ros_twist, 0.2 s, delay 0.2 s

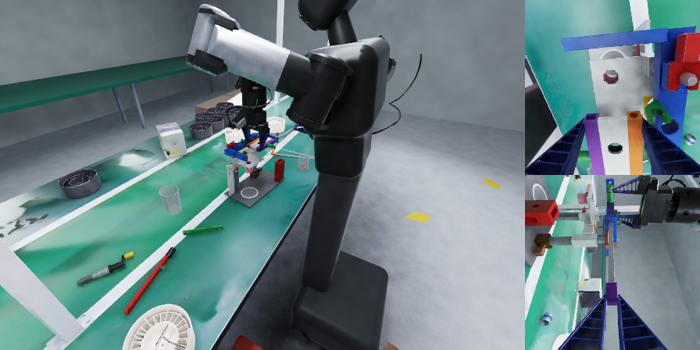R 210 -207 212, 61 79 1, -1 0 100, 14. L 277 63 219, 0 10 -100, 98 -20 -2, 65. Camera -163 769 644, 41 -72 -56, -87 -50 0

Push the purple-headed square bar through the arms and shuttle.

right_twist: {linear: {x: 0.003, y: 0.014, z: 0.003}, angular: {x: 0.00, y: 0.00, z: 0.00}}
right_gripper: {position: 0.000}
left_twist: {linear: {x: 0.000, y: 0.000, z: 0.000}, angular: {x: 0.00, y: 0.00, z: 0.00}}
left_gripper: {position: 0.023}
